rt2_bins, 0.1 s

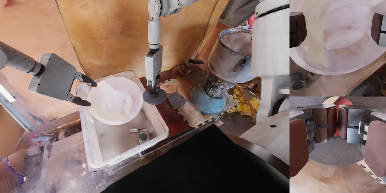R 485 -335 323, -13 1 -99, 60 -79 -8, 24. L 616 9 383, 25 -39 -88, 64 -61 46, 101. Base. Head -29 48. Camera 54 -29 896, 58 -32 -75, -48 -88 0

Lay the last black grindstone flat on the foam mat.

0 129 117 130 133 128 129 102 128 128 128 128 128 128 2 128 128 128 128 128
